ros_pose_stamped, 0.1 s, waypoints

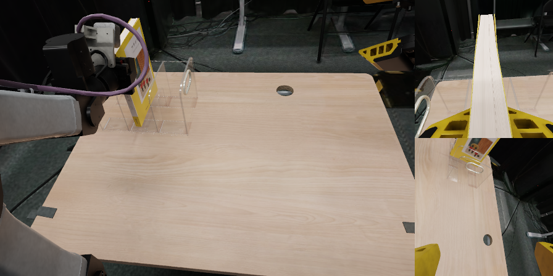R 361 -173 327, 42 77 -48, 81 -8 59, 78. L 447 275 203, 97 -2 -25, -2 -100 -1, 17. Camera -70 -1 554, 65 14 -74, 12 -99 -8
right_pose: {position: {x: 0.3614, y: -0.1729, z: 0.3270}, orientation: {x: -0.536, y: -0.673, z: -0.503, w: 0.085}}
right_gripper: {position: 0.0784}
left_pose: {position: {x: 0.4468, y: 0.2748, z: 0.2027}, orientation: {x: 0.790, y: -0.014, z: 0.613, w: 0.003}}
left_gripper: {position: 0.0166}

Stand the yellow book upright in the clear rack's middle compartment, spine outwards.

right_pose: {position: {x: 0.3605, y: -0.1731, z: 0.3265}, orientation: {x: -0.541, y: -0.670, z: -0.500, w: 0.085}}
right_gripper: {position: 0.0791}
left_pose: {position: {x: 0.4452, y: 0.2723, z: 0.1869}, orientation: {x: 0.790, y: -0.005, z: 0.613, w: 0.000}}
left_gripper: {position: 0.0000}
